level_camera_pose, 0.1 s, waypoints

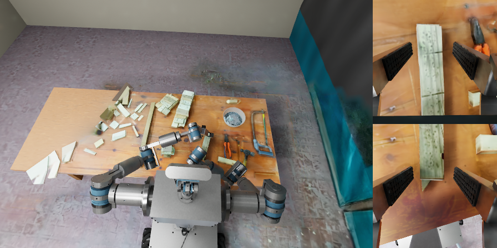R 113 1318 472, 22 92 34, 94 -11 -31, 65. L 171 1316 674, 35 90 27, 91 -27 -31, 66. Camera 1385, 1 86 51, 100 -1 0
R528830368522592534594489469065 L543829419535590527591473469066

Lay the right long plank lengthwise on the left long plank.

R533817370522591534595488469093 L537815418535590527592474470093
